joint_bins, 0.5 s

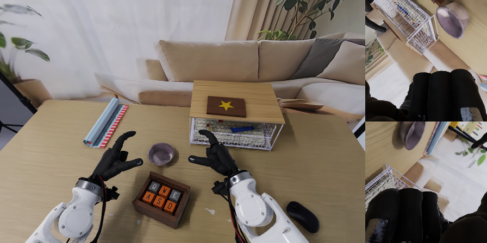R joints -92 -67 67 -93 -17 -7 -9, 485 -64 165, 27 96 -1, -96 27 10, 98, tips -45 -84 211, -28 -215 210, -20 -127 106, -7 -125 94, 13 -116 90. L joints 100 -65 -76 -94 23 -13 12, 474 134 173, 32 -94 -6, 95 32 1, 92, tips -61 96 206, -43 219 206, -19 130 105, -5 129 94, 12 123 88. Camera 93 -24 719, 70 1 -72, 1 -100 -1

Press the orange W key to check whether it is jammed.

132 145 124 109 98 171 138 255 128 128 128 128 128 128 128 128 128 128 128 128 128 128 128 127 157 130 93 136 166 81 255 128 128 128 128 128 128 128 128 128 128 128 128 128 128 128
